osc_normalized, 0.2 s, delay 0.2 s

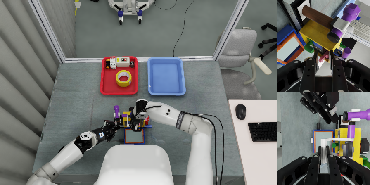R 402 12 208, -2 26 -97, 100 2 -2, 13. L 420 94 147, 58 -70 -41, 57 -2 82, 25. Camera -14 -23 1292, 49 0 -87, 1 -100 0

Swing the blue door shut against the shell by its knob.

[0.000, 0.000, 0.000, 0.000, 0.000, 0.000, 1.00, -0.067, -0.011, -0.143, 0.153, 0.252, 0.113, 0.46]
